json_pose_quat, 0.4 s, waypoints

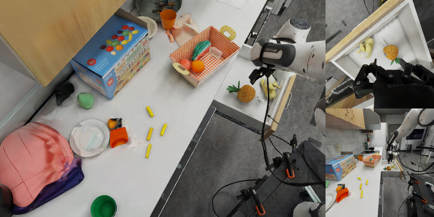R 524 -301 -22, 2 2 -100, 25 97 3, 84. Camera 348 439 906, 34 -29 -89, -65 -76 0
{"arm": {"position": [0.524, -0.301, -0.022], "rotation": [0.008, 0.124, 0.992, 0.013], "gripper": 0.084}}

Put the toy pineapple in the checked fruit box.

{"arm": {"position": [0.518, -0.286, -0.031], "rotation": [0.041, -0.140, 0.989, 0.018], "gripper": 0.088}}
